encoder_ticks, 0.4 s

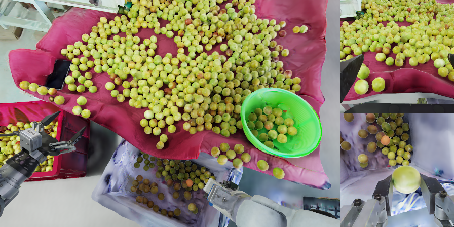R joints -110 -56 46 134 92 -24 10, 310 -172 353, 18 11 -98, 94 -30 14, 33. L joints 99 -63 -72 -135 -38 37 27, 413 324 529, 91 -28 -30, -28 -96 2, 101. Camera 292 -17 1091, 33 9 -94, 21 -98 -1
793,1410,2573,3569,3097,1775,2166,33,3176,1329,1225,518,1616,2466,2361,101

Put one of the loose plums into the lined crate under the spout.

732,1365,2578,3565,3121,1817,2221,27,3176,1329,1225,518,1616,2466,2361,101
